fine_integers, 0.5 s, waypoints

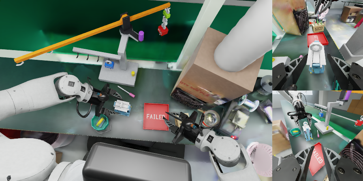R 237 -96 156, 40 75 -53, 88 -47 0, 27. L 249 107 93, -3 -79 -61, -100 4 1, 61. Camera 107 6 907, 27 5 -96, 20 -98 0
23672,-9563,15634,-20402,-12246,-11309,2661,24937,10695,9347,16387,-16962,7976,6110

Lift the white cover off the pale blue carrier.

23698,-9575,15648,-20412,-12245,-11302,2676,25235,11305,13912,16408,-16991,8038,6164
